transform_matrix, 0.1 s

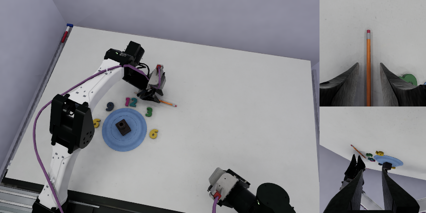R 206 -158 144, 53 65 -55, -85 45 -28, 32. L 465 59 43, -15 -85 -50, -99 16 1, 31. Camera 145 1 779, 36 7 -93, 19 -98 0
right matrix: -0.066 -0.848 0.526 0.206 -0.615 0.450 0.648 -0.158 -0.786 -0.281 -0.551 0.144; gripper: 0.032
left matrix: -0.071 -0.987 -0.146 0.465 -0.494 0.162 -0.854 0.059 0.867 0.012 -0.499 0.043; gripper: 0.031

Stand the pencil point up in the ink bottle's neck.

right matrix: -0.055 -0.845 0.531 0.205 -0.611 0.450 0.652 -0.157 -0.790 -0.289 -0.541 0.147
left matrix: -0.077 -0.988 -0.134 0.466 -0.494 0.154 -0.855 0.059 0.866 0.000 -0.500 0.036; gripper: 0.030
